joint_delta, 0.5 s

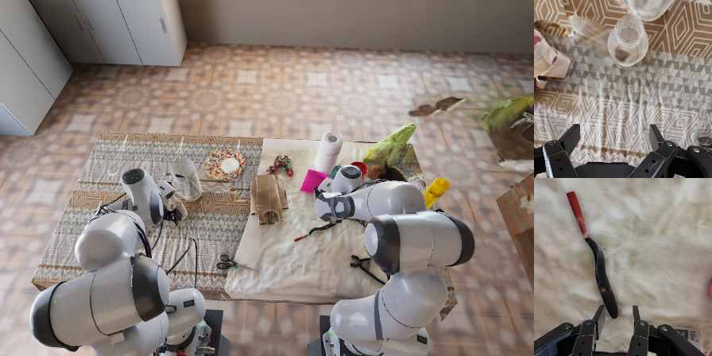R joints -14 12 17 -142 -7 152 -89, 471 -262 55, -1 0 -100, 99 14 -1, 39. L joints 20 -18 -2 -158 0 140 11, 358 423 147, 0 0 -100, 13 -99 0, 88. Camera -101 3 1229, 54 2 -84, 5 -100 1

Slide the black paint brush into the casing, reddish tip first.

R473497498482496521343499 L500500500500500500500499
